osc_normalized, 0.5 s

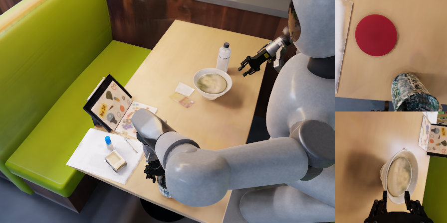R 221 -354 171, 60 43 -67, 67 18 72, 35. L 388 271 76, -18 13 -97, -96 -25 14, 28. Camera 184 667 987, 25 -60 -76, -92 -39 0

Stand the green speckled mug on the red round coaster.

[0.000, 0.000, 0.000, 0.000, 0.000, 0.000, -0.04, 0.004, 0.001, 0.000, -0.012, -0.002, 0.000, 1.00]
